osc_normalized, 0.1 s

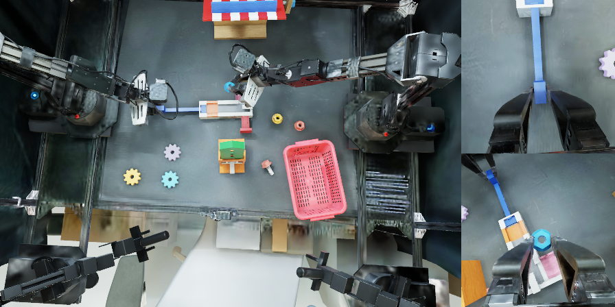R 72 -2 103, 14 74 -66, 95 -30 -13, 21. L 4 228 42, 4 -44 -90, -100 -9 0, 16. Camera -311 -21 1048, 18 1 -98, 6 -100 0

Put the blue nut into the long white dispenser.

[-0.034, 0.024, -0.003, -0.018, -0.017, 0.082, 0.67, 0.000, 0.000, 0.000, 0.000, 0.000, 0.000, 0.78]
